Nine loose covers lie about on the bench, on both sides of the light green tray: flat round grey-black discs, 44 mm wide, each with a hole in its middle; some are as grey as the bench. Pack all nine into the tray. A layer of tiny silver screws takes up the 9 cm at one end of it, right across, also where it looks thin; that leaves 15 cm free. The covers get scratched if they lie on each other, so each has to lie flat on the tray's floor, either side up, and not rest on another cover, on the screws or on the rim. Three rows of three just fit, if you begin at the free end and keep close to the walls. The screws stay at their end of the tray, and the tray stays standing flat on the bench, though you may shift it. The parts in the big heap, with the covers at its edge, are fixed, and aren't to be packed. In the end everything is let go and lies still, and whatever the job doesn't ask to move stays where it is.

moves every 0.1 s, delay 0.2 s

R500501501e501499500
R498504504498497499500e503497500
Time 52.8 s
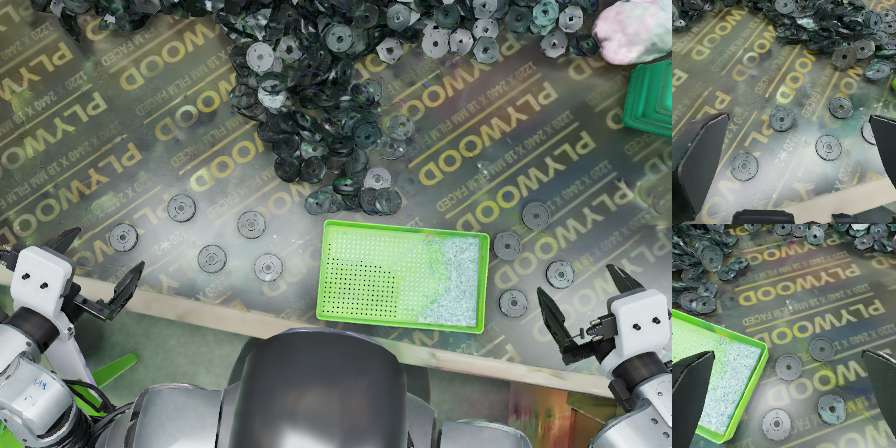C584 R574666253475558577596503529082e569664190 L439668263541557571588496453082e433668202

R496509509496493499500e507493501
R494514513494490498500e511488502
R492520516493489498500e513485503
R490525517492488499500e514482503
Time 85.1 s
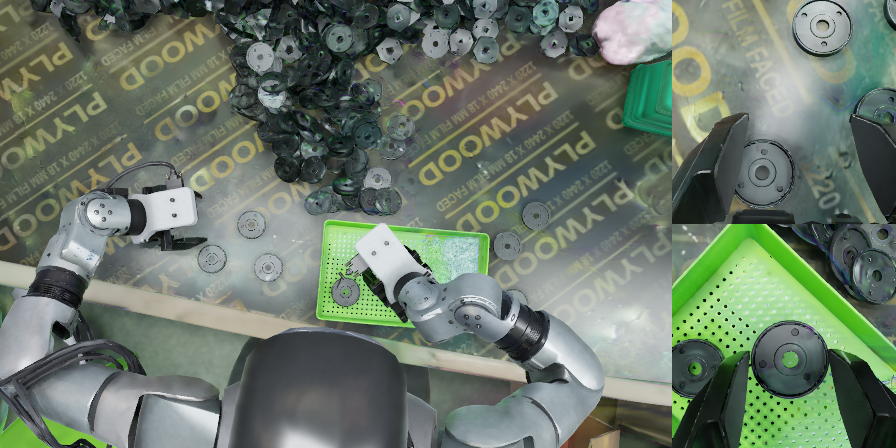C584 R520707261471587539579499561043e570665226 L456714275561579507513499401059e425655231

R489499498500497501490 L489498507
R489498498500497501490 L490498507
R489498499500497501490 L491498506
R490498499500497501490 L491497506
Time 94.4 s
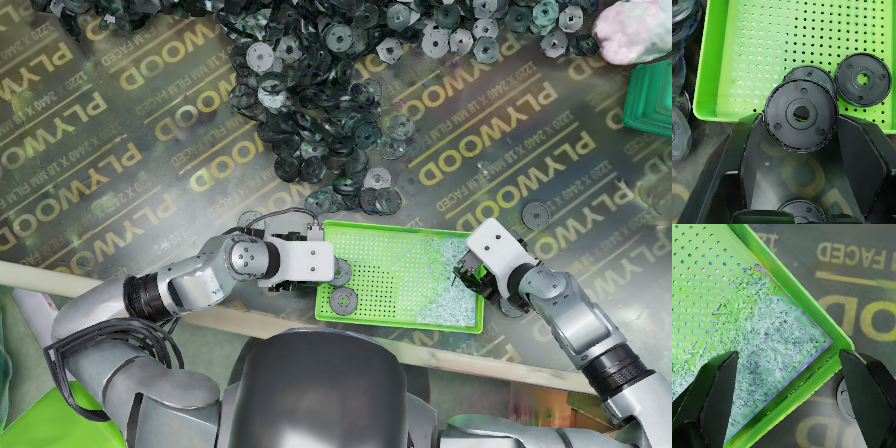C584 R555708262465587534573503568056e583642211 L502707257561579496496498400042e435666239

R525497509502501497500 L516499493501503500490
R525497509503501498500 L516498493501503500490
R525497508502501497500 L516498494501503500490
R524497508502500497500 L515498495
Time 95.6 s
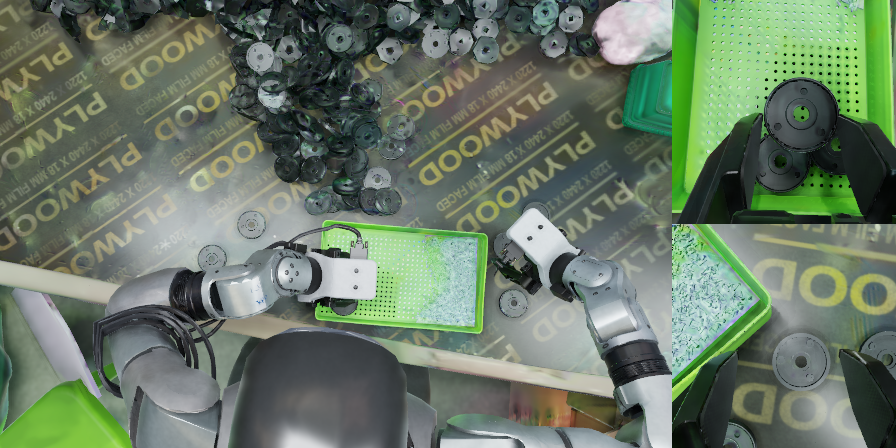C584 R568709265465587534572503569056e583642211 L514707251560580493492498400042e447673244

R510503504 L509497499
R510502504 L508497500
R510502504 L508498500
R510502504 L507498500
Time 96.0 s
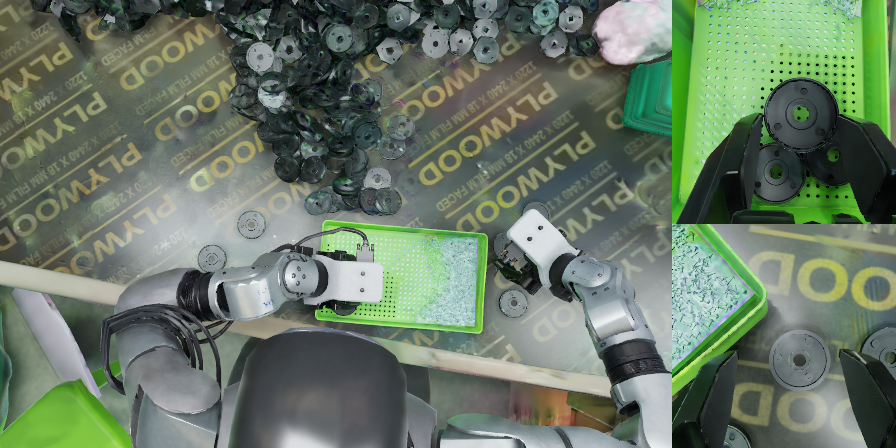C584 R569711265465587534572503569056e583644212 L516707250560580493492498400042e449674244

R510502504 L507497499
R509501504 L507497500
R509501504 L507497500
R509500504 L507497500
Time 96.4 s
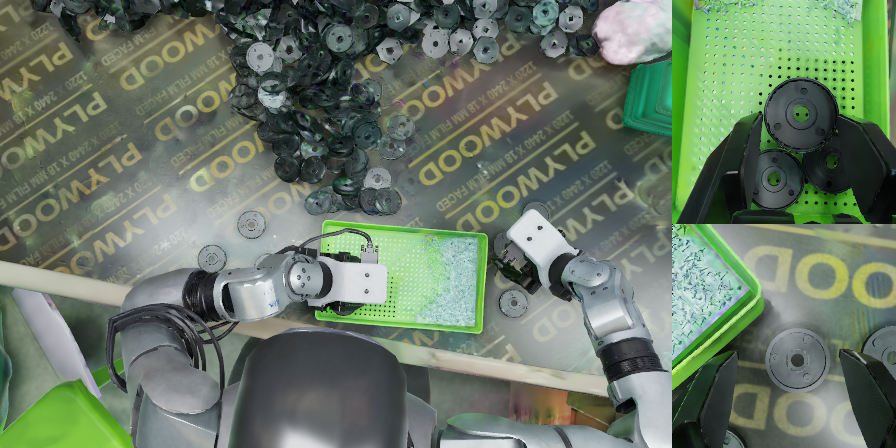C584 R570713265465587534572503569056e583645212 L517707250559580494492498400042e451675244

R509501503 L507497500
R510501503 L507497500e503497505
R509501504 L506497500e502497506
R509500504 L507497496
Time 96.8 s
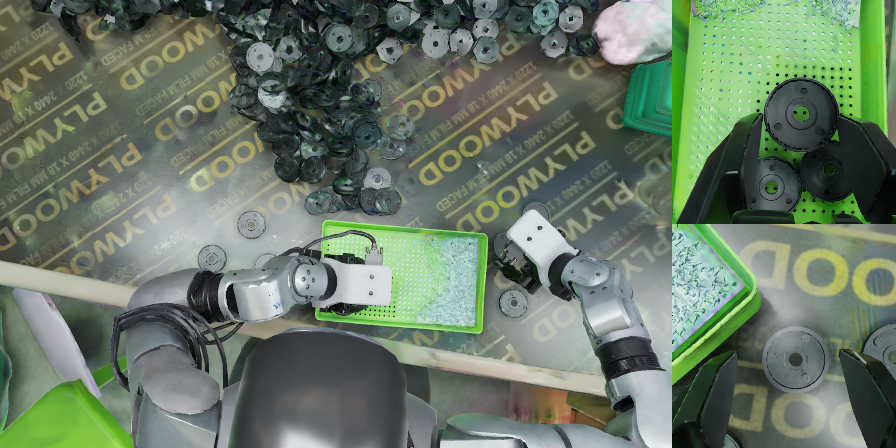C584 R570714265465587534572502569056e583646212 L519707250559580495493499400042e452675244

R509500504 L507497496
R510501503 L508496497
R509500504 L507496498
R509499503 L505497499
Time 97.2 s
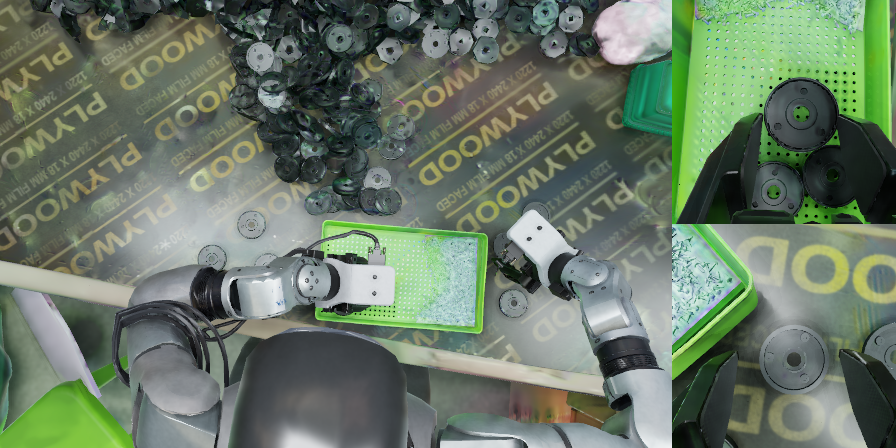C584 R570715266465587534572502569056e582647212 L520708250559580495493499400042e453675245

R508498503 L504497499
R508497503 L504497499
R508498503 L504496499
R508497503 L504497499
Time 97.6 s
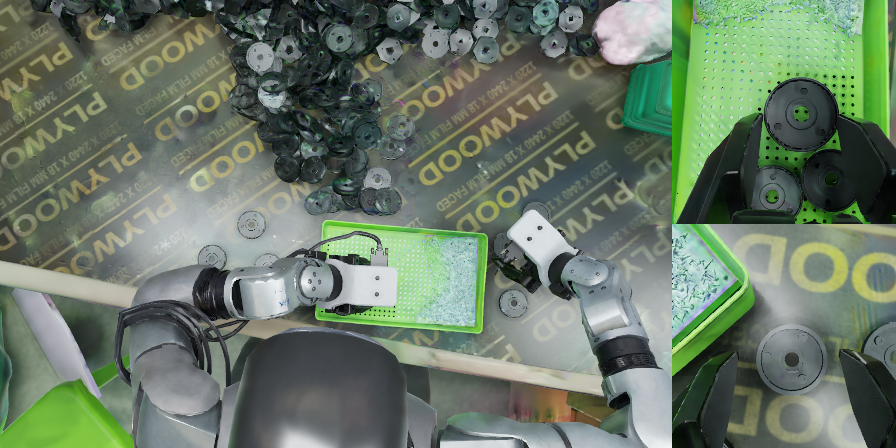C584 R571716266465587534572502569056e582648212 L520708250559581495493499400042e454675245

R506497503 L503497499
R504497503 L502498499
R503498502 L501498500
R502499501
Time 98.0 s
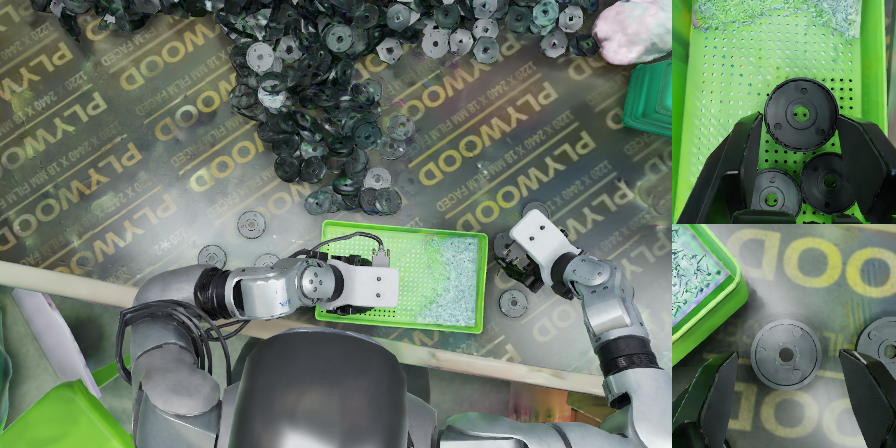C584 R572715266466587534573501569056e582647212 L521707249559580495492499400042e454675246

hold
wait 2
R500503499 L498502501
R500506499 L496504502
R499509498 L496509502
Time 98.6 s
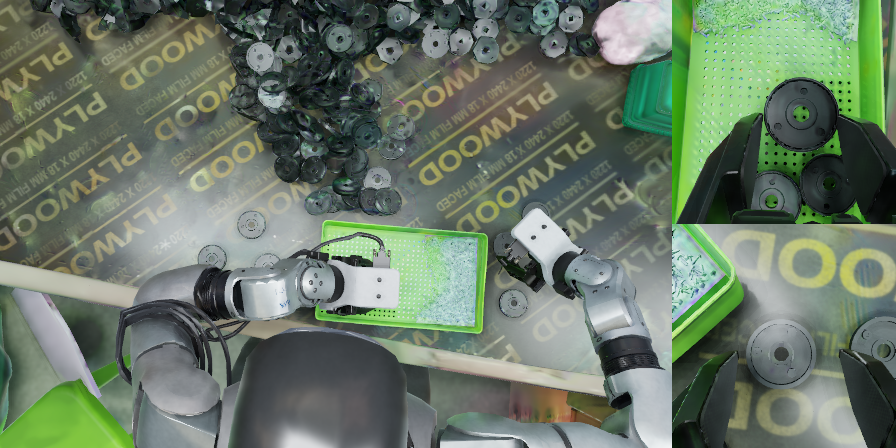C584 R572715266466588535573500569056e582648212 L521707249560580495492500400042e454675246

R497511497 L497514501
R497510496 L498517500
R497509496 L499517500
R497507497 L498515501
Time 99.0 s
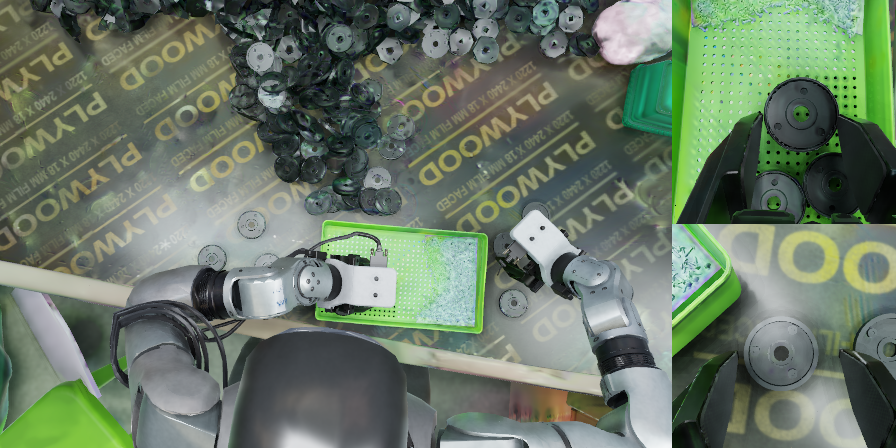C584 R572717266467587535573500569056e582649213 L521709250561579495491500400042e452675245

R497507497 L498513501
R498505498499499501472 L498510500
R498504497499499501472 L498508500
R497504496499500501483 L495505498
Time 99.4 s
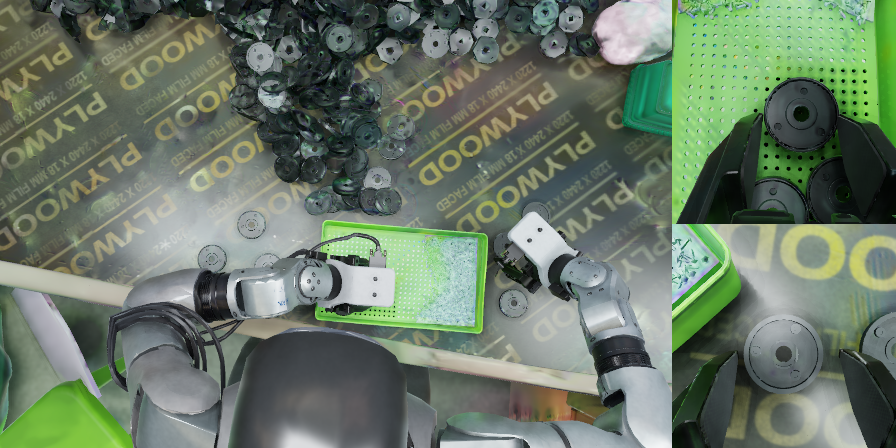C584 R572719266467587535573500569050e582650213 L521713250561579495491500400042e451675244

R497504496499500501487 L493503497
R497504496498500501487 L490502496
R497504496498500501487 L492500495
R498498496 L491500496
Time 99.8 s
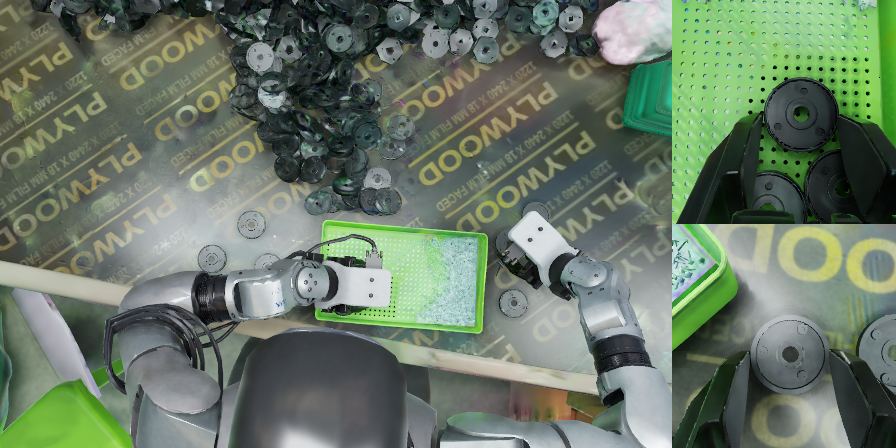C584 R572719266466587536572499569042e581650213 L519715249560580495492500400042e450675243

R498493497 L492499496
R498488497 L493500497
R498484501 L496500498
R499482503 L497500500500500500514
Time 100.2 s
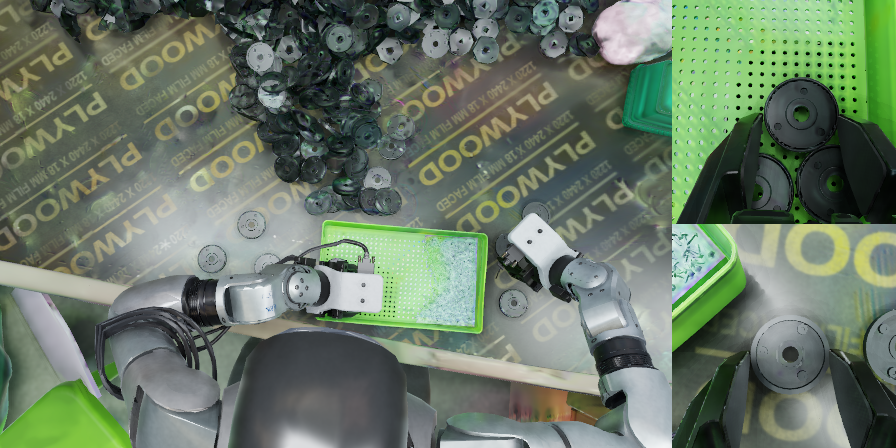C584 R572718265466588534572501569042e582649212 L517715248560580494491499400042e447674242

R499482503 L498501500500500500509
R499482503 L498501500500499500505
R499482502
R495484503 L498495500
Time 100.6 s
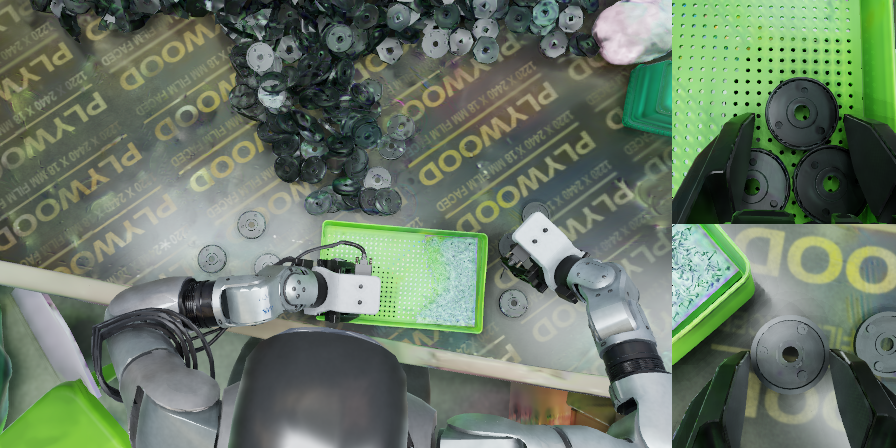C584 R572713265466588533572501569042e583645212 L516714247561579494491500400051e446674242

R492486503 L498489501
R487491503501501500490 L498485500
R485495502 L499483500
R484497502501502500490 L500482499
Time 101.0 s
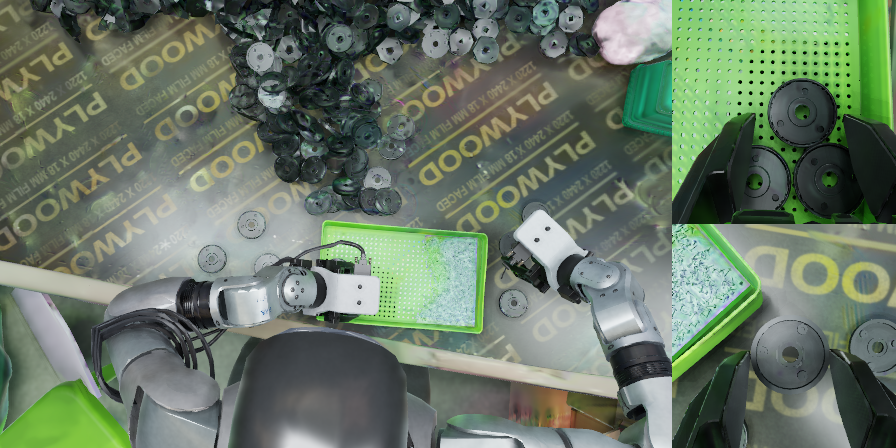C584 R570708265466588534572501569042e583641211 L516712247561579495491500400050e446674242

R485497503 L499483500
R484497503 L494487501
R484497503501502501490 L489491502499501500500
R483498502 L486496502499502500507
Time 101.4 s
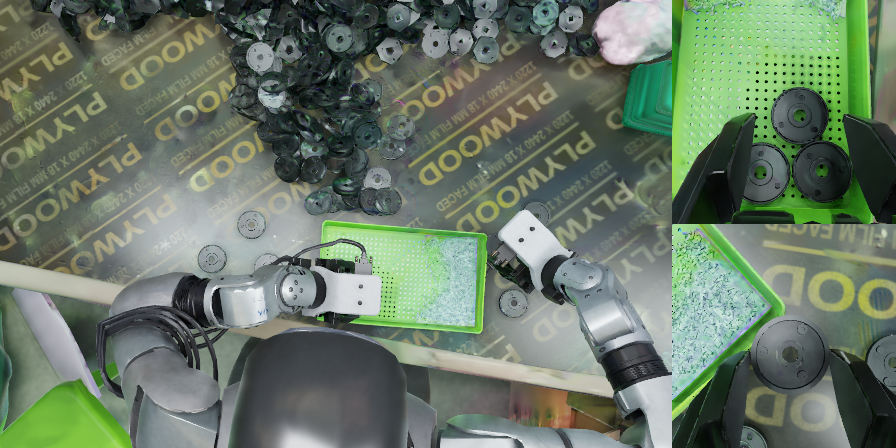C584 R565708265467588534573501568042e584641211 L515706247561579495492500400050e447673243

R483498502 L485499503500502499507
R482498503501501500490 L486499503500502498505
R482499501 L486500503e479483497
R482499500500502500490 L487500503500502499500e481483497
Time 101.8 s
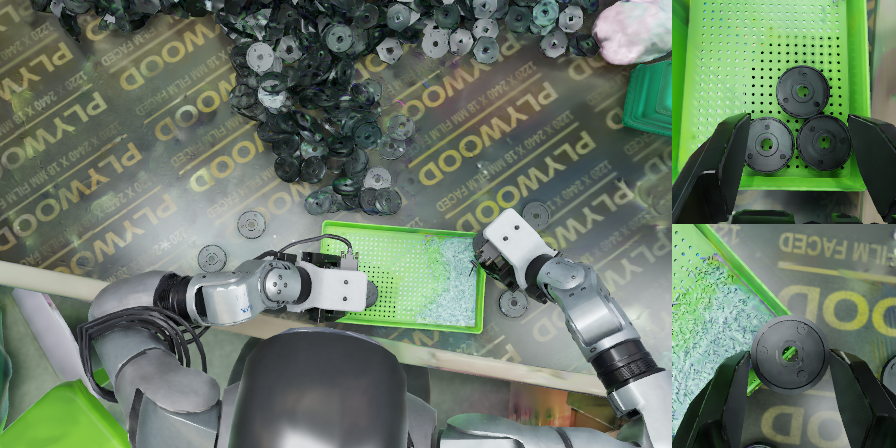C584 R560707265467588536574501567042e583642212 L510705249560580494490500400056e442670243

R483500499 L486501501
R482500500 L486502502499502499500
R483500500 L485502503
R483500499499501501490 L485502505
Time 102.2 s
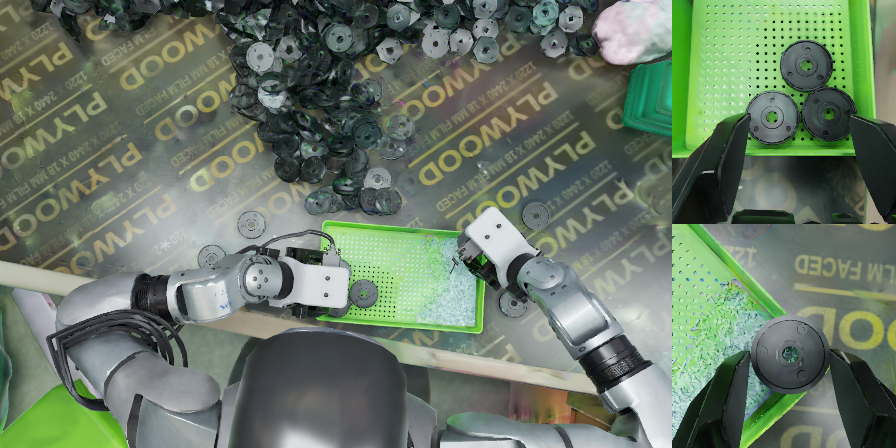C584 R555707266468588537575500566042e583643213 L505705250561579493488501401057e436665242

R482500499 L485502505500501499500
R481500499500501501490 L484503506
R482500499 L484503507500501499500
R482499498500501500490 L484503507
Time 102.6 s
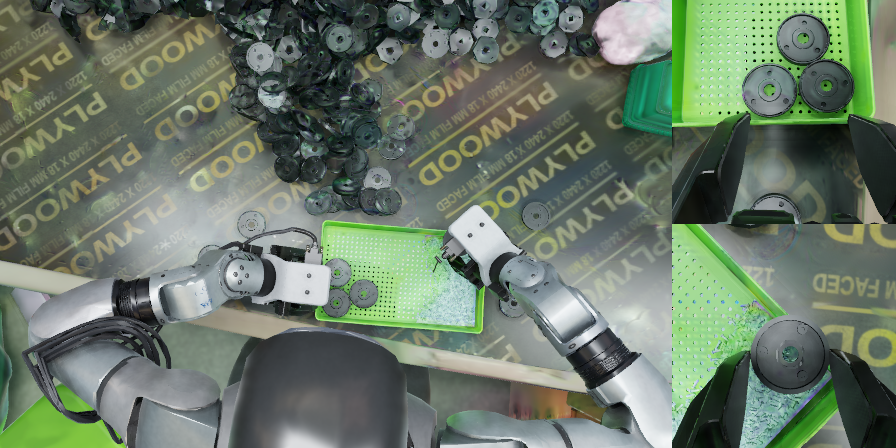C584 R549707266469587537576500565042e582647215 L499706250561579491486499401057e430660239

R482499499 L483502507501501499500
R481499498499501500490 L483503506
R483500498 L483502506501501500500
R482500498 L484503507500502500500
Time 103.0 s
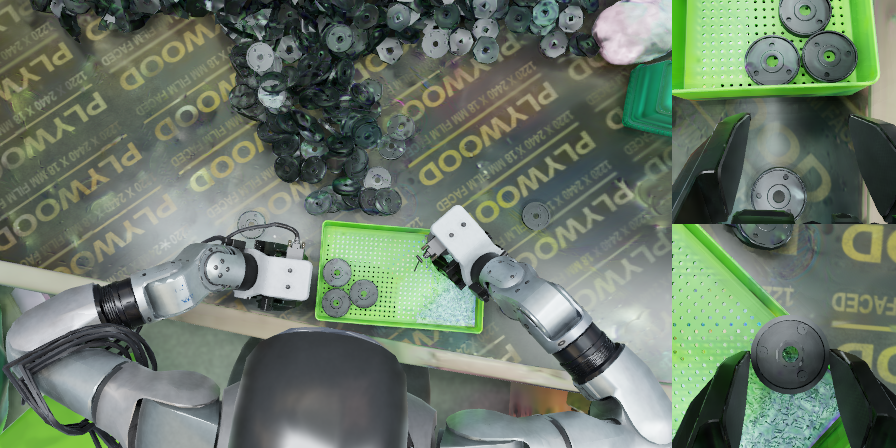C584 R544707267469587538577499563042e581650217 L494707252562578490485499401057e427656236

R482500498499501501490 L483503507
R481500498 L482504507
R482500498 L481504506501500500500
R482499499500500500490 L481504506501501500500
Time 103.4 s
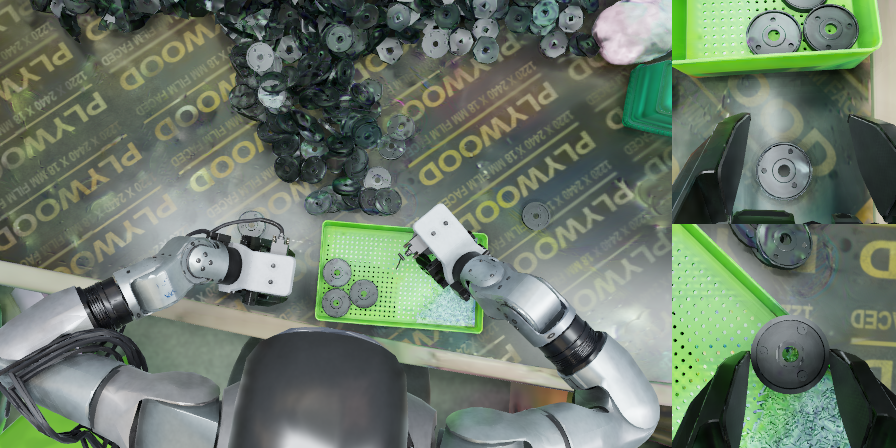C584 R538707267470588538579500562042e579655220 L489708253562578488482499402057e425653234

R481499498 L481504507
R480499498500500500490 L481504507501501500500
R482499498 L481504506
R482500498500500500490 L481504506500501500500
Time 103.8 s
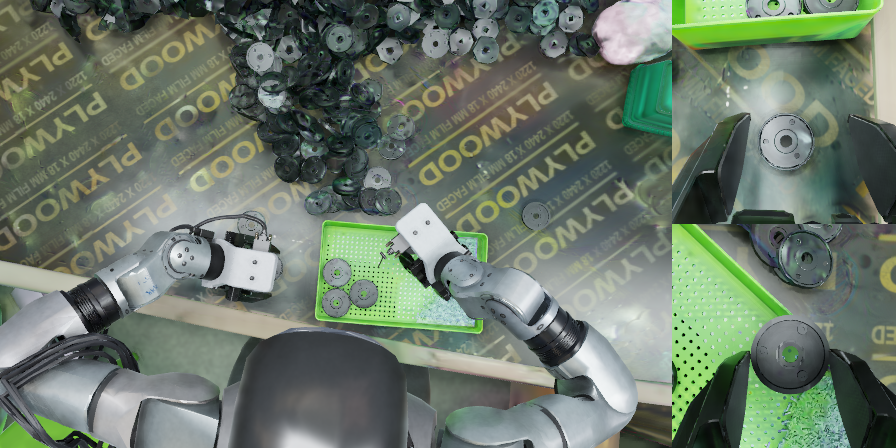C584 R532707267471587539579500561042e576659223 L483709254562577487480499402057e424650233

R482500498499501500490 L481504507
R480500498 L480504507
R481500497 L480504506501500501500
R482500498500500501490 L479504506501501501500
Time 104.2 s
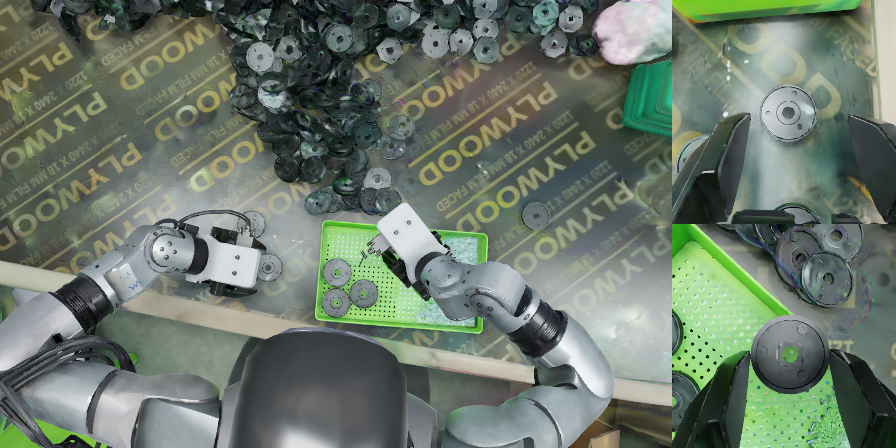C584 R526707267472587540580499559042e572663226 L478711256563577485479499402057e424650232

R482499498 L480504506
R482499498 L481503506
R483499498500500500490 L483503505500500500500
R485499498 L485503505
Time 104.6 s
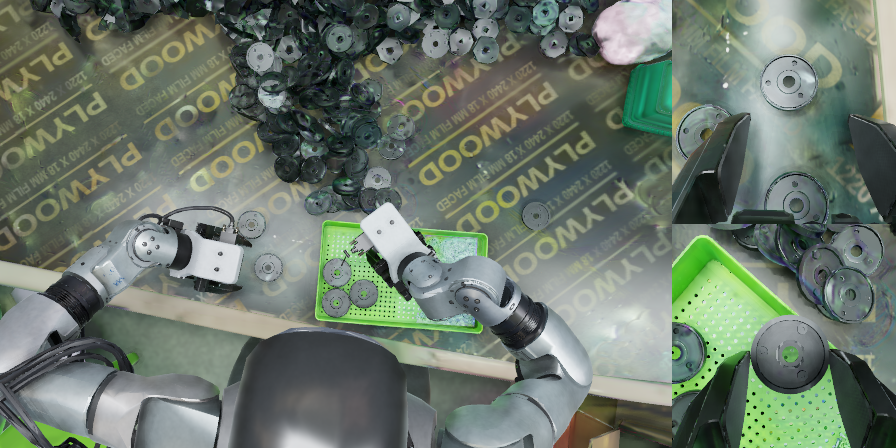C584 R521707267472587540581499558042e568666228 L472712257562577485477500403057e423649231

R486499498e494500509 L486503505
R487499498e496499508 L487502504
R487499498 L488502504
R487499497 L488502503
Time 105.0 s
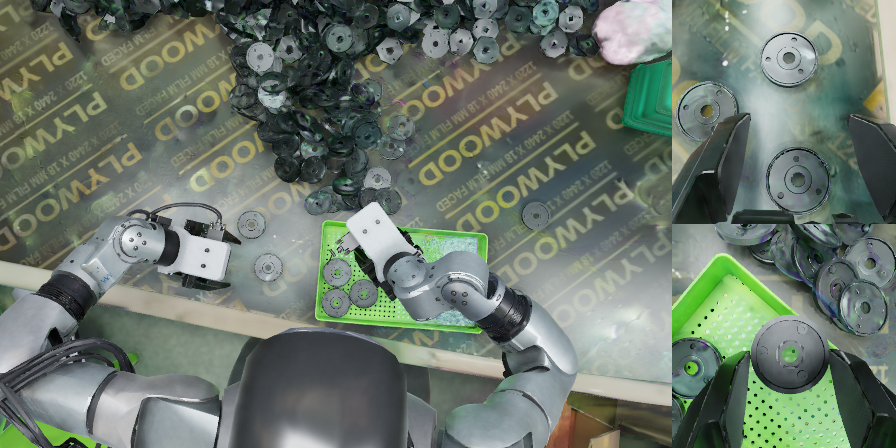C584 R518707267473587541582498558042e565668230 L468713258563576484476500403057e424650231

R488498498 L489502503
R488498498 L490502503
R489498499 L491502504
R489498499 L492501504
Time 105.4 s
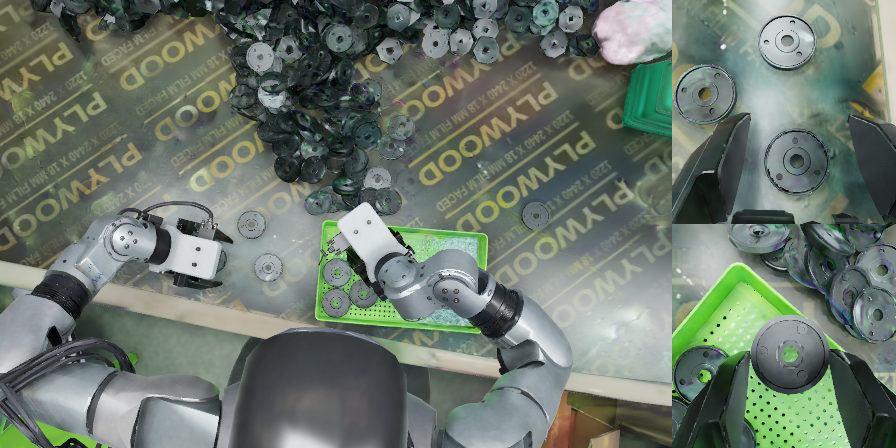C584 R515708267474588540582498557042e563668232 L465713258562577484475500403057e424650231

R490498499 L492501504
R490498498 L492501504
R491497498 L493501504500499501500
R490497499 L493500504
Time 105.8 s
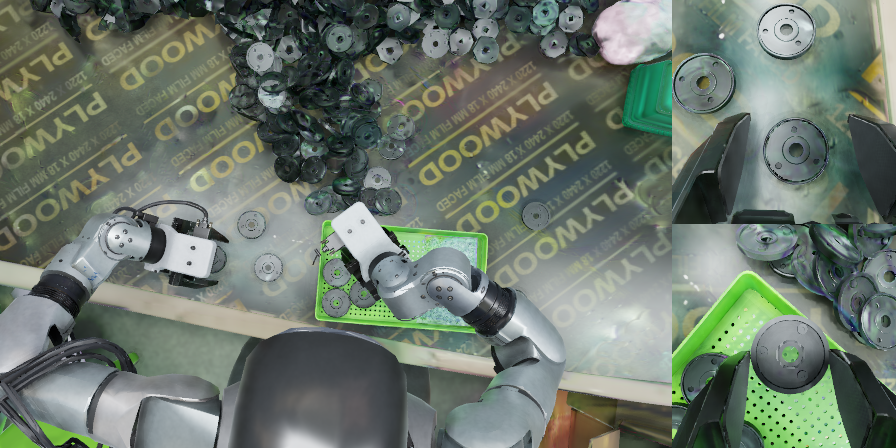C584 R513708267474588540582498557042e562669233 L463714258562577483475499403057e424651231

R490497499 L493500504
R490498498 L493500503e500504497
R491498498 L493500504e500505497
R491498499 L493500505
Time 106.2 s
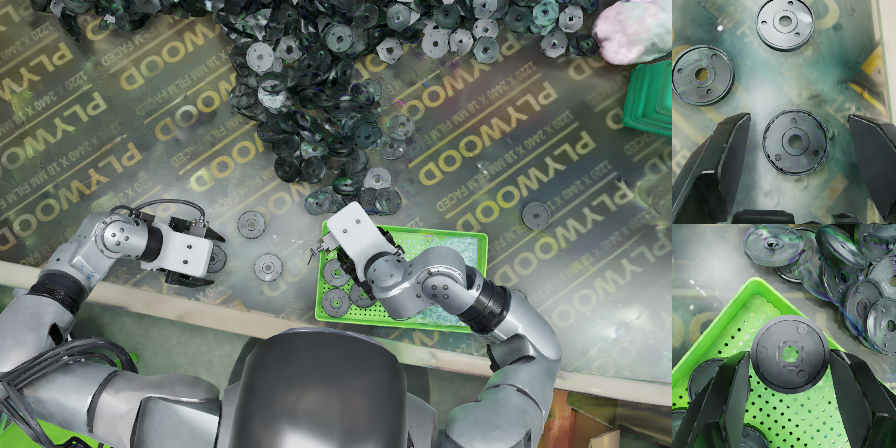C584 R512708267474588540582498557042e560669233 L462714259562577483475499403057e424651231

R491497499 L491500506
R491497499 L492501503
R490497498 L493501503
R491498498 L494500503
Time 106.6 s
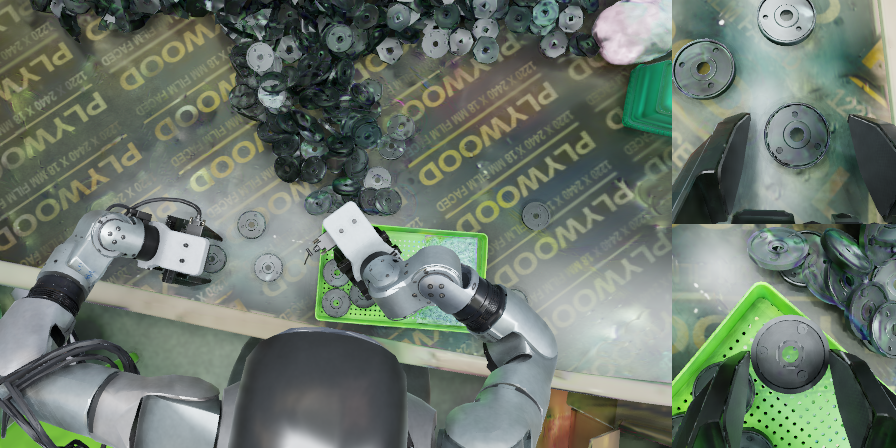C584 R511708268474588540582498557042e560669234 L461714259562577483475499403057e424653230

R492498498 L495500503
R494497499 L496500503
R494497499 L496500503
R494497499 L496500503
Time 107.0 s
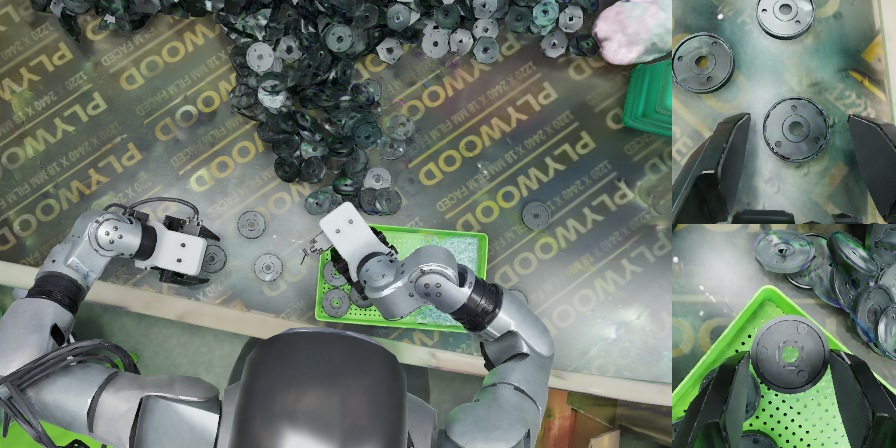C584 R510708267474588540582498557042e559670234 L460714259562577483475499403057e424653230

R494497498 L497500502
R496498498 L498499501
R497498499 L499500501
R498499500
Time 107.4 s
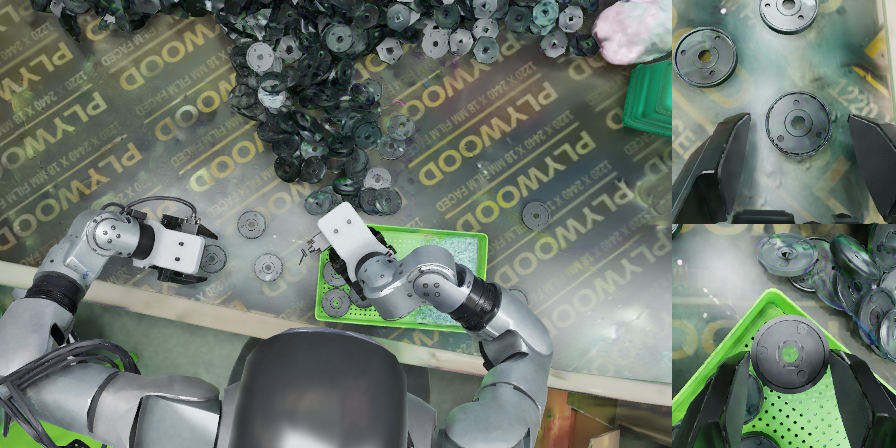C584 R509707267473588540582499558042e558670234 L459715260562577483475499403057e424653230

hold
hold
hold
hold
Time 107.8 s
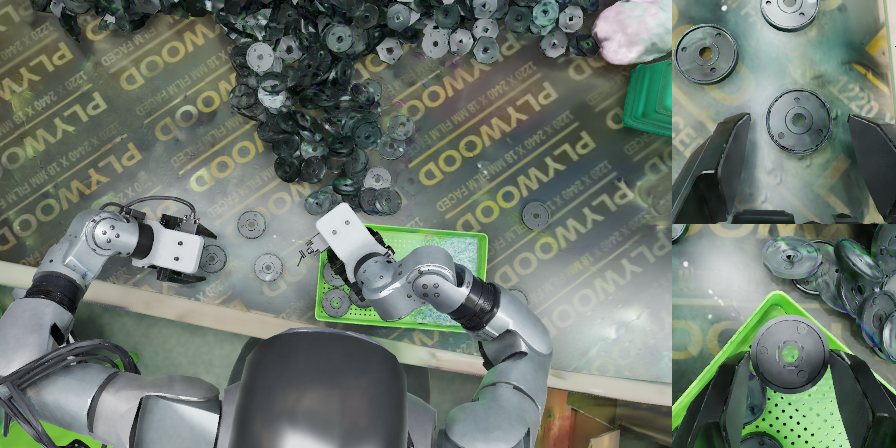C584 R508707267472587540581499558042e558670234 L459715260562577484476499403057e424653230

R498503499
R495506497
R497512498 L501503500
R500516499 L500507500
R502518501 L500510499
R502515501 L498510498
R502512501 L498509498
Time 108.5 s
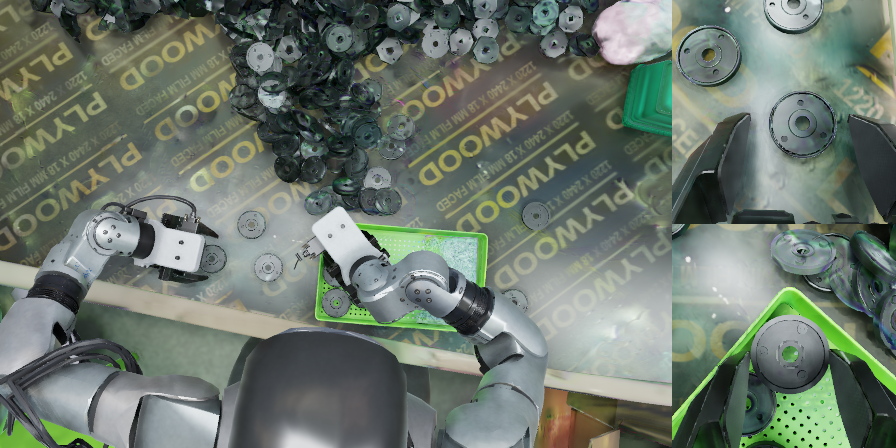C584 R507711266472587540581499558042e557671233 L460716260563576484477499403057e425654231

R501510500 L498508498
R502508500 L499507498
R502507500 L499506498
R501504499 L499504498500501500472
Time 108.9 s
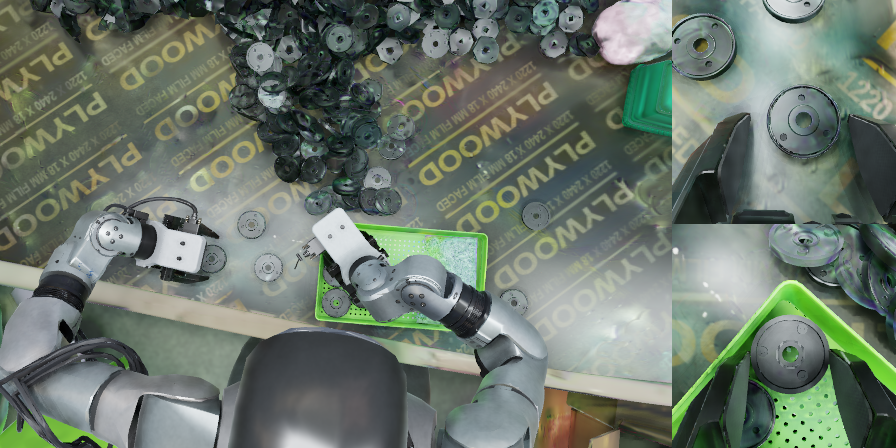C584 R507714267472587540581499558042e557672232 L459718260562577484477499403057e425656231

R502502499 L499503498500501501472
R502500499499501500514 L499503497499501501483
R501501498499501500508 L499503497499501501487
R501501498499500500505 L499503497499501501487
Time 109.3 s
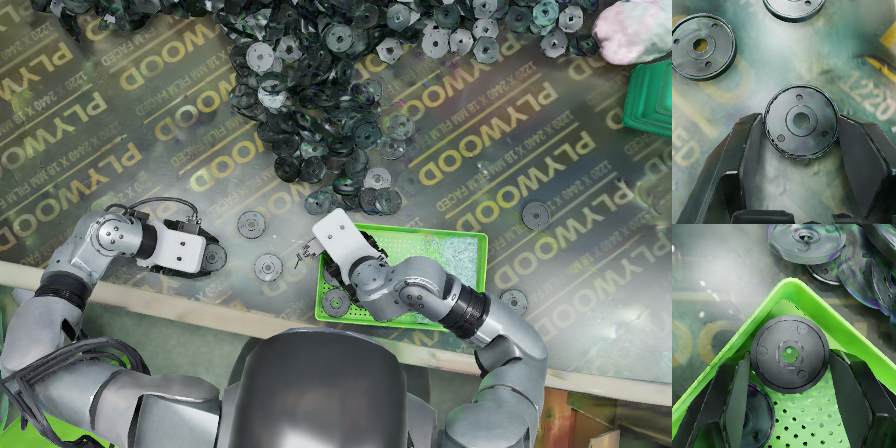C584 R507715267472587541581499558043e557672232 L460718260563576485476500403043e426657231

L499503498499500501487
L499503497
L499502497
L499502498
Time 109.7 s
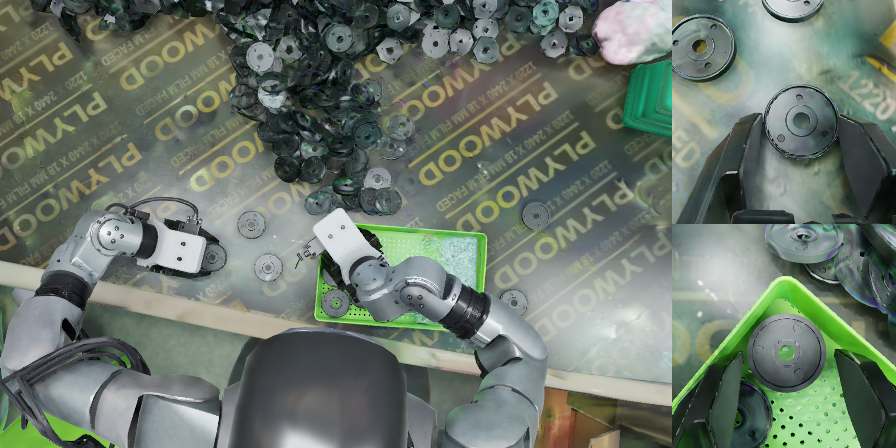C584 R507715267472587541582499558050e557672232 L460718260563576484475500403042e426656231

L499502498
R501493500 L504495496
R501486500 L510488495
R501475501 L526477492
R502468502 L542468494
R507476502501501501500 L538473495
R512488503 L526483496
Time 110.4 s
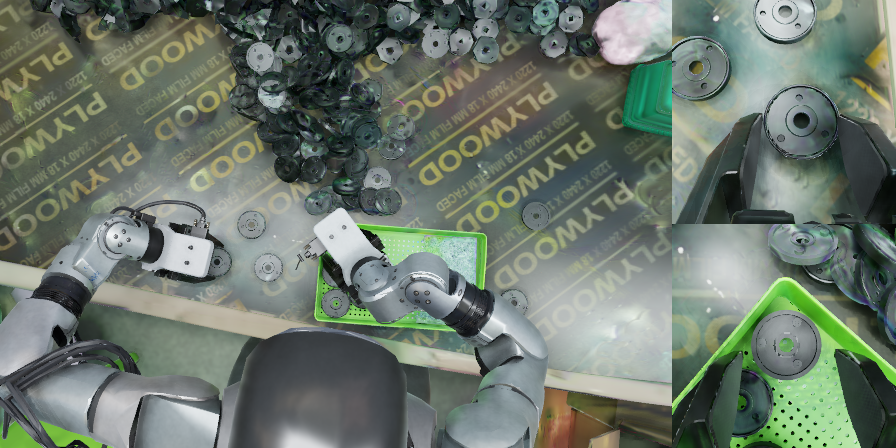C584 R508710266473588540581499558050e558671233 L464714258561578483475499403042e424653230

R516496505501503500500 L515490500
R516497505 L511491501
R516497505501503501500 L511491501
R516498506 L511491501
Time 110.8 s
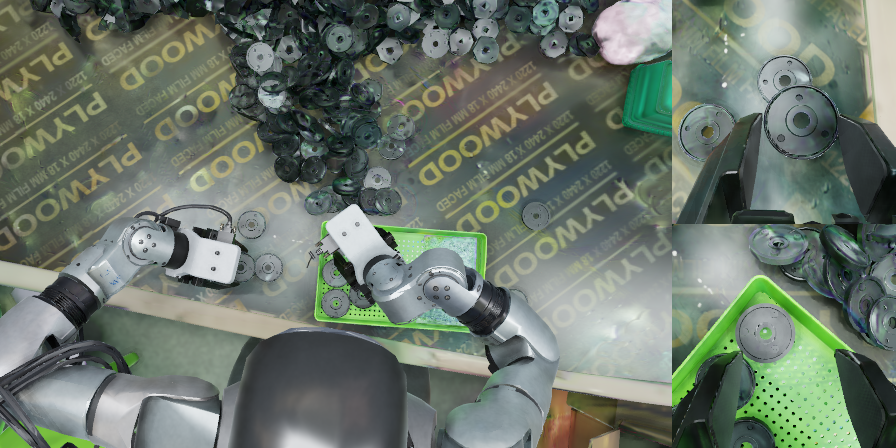C584 R512706266474588540582499557050e561669233 L472709256561577483475498403042e423649230

R516498506501503500500 L510491501
R516498507501503500508 L511492500
R516498506501503500508 L512494500
R517498506501502500506 L513496500
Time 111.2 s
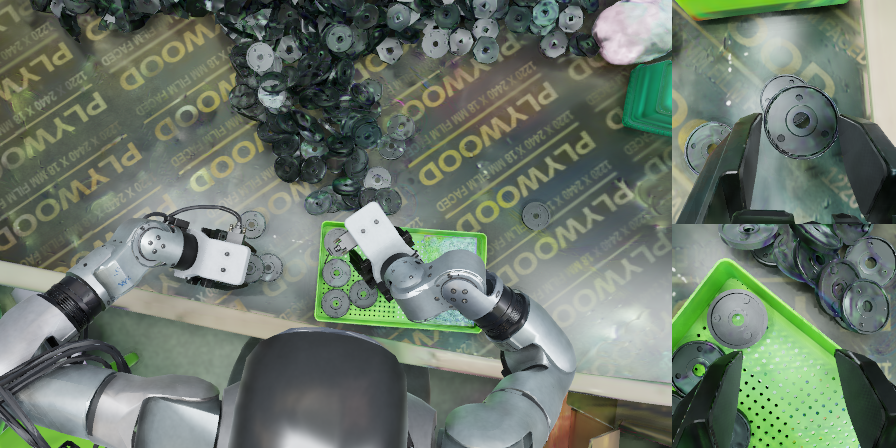C584 R518706267474588540584500555052e565668230 L476708256562577483476498403042e423648231

R517498506502502500500 L514497499
R518498507502503500500 L513498497
R518498507502503500500 L513498497
R518498508502503500500 L513498498e503510500
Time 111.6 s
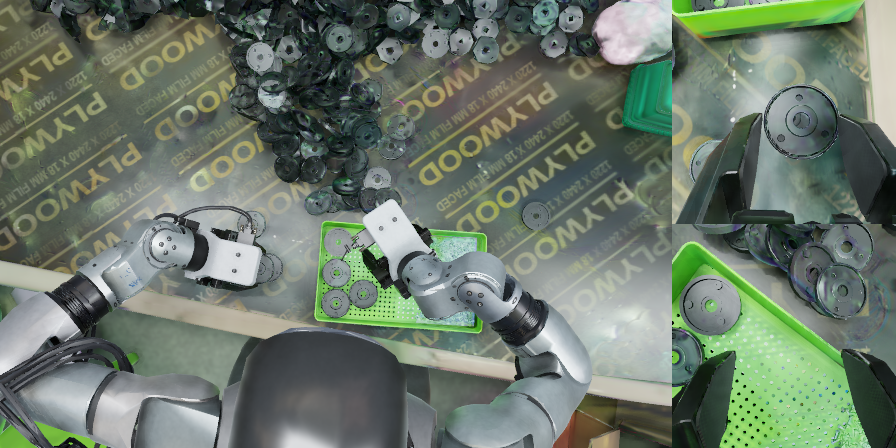C584 R523707267475588540585500553058e568666228 L479707256562577484476499403042e424649231

R517498508502503500500 L513497498e503510500
R516498508502503500500 L513497500502501500490
R517498508502503500500 L512497499
R518498508502503500500 L514497499
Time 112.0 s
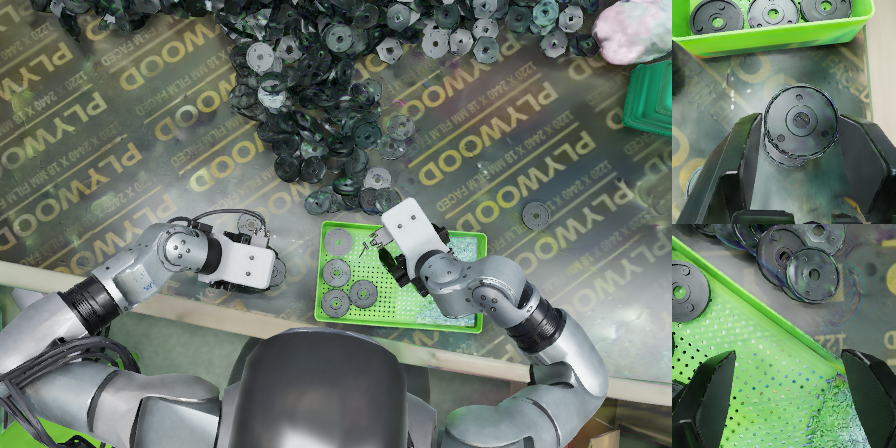C584 R528707268476588540586500552058e571664226 L483707255562576484477498403042e424652232

R519497509502503500500 L513498497
R518497509502503500500 L513499497
R519498509502504500500 L513499497
R520498508502504500500 L514498497
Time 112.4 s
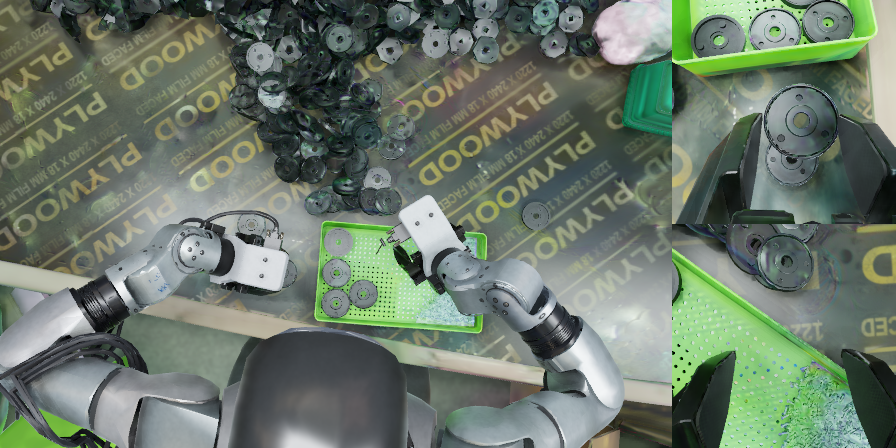C584 R535707269476588540586500550058e575661223 L488706254562577484476499403042e426654233

R519498509503504500500 L513498497
R519497509503504500500 L513498497
R519498510503503500500 L513498497
R521497510502503499500 L514498497
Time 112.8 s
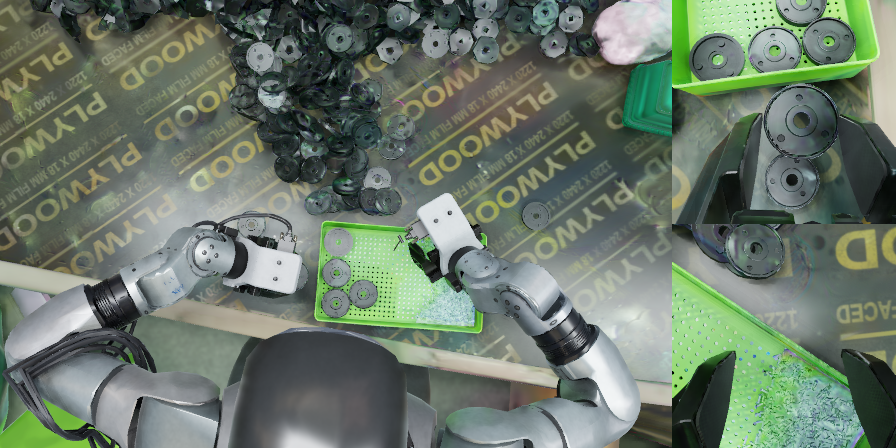C584 R540707269477588541588501548058e577658221 L492706253561577484476499403042e427657235

R521498510502504499500 L514499497
R521498509502504499500 L515498497
R521498509503504499500 L514498497500502499490
R522497510503503499500 L514498497
